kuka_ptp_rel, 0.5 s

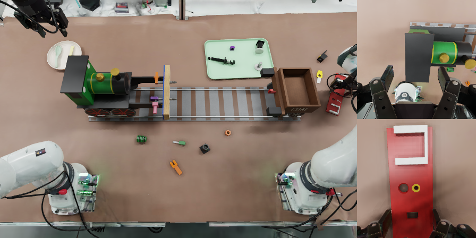R joints -2 32 -30 -128 36 152 -33, 438 -833 7, 0 0 -100, -44 -90 0, 64. L joints 24 -23 -28 -114 -10 95 -3, 445 457 457, -1 1 -100, 3 -100 -1, 70. Camera -92 21 1039, 35 1 -94, 0 -100 -1

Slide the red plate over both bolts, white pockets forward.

R: PTP_REL {A1 3.08, A2 -3.92, A3 -3.91, A4 -1.37, A5 -3.26, A6 -2.53, A7 2.35}
R: GRIP(23.4)
L: GRIP(69.7)
